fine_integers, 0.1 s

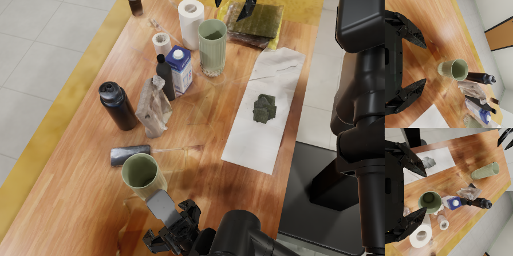R 449 -199 311, 24 41 -88, 87 -50 0, 95. L 428 492 246, 51 -24 -83, -51 -86 -7, 95. Camera 262 574 1062, 19 -40 -90, -95 -32 -6
44933,-19893,31134,-24535,-14206,-6158,9460,42770,49194,24565,28040,-7979,8903,9460

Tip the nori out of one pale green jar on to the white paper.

44919,-19881,31132,-24555,-14199,-6163,9460,46900,44923,25997,27854,-8785,8066,9460
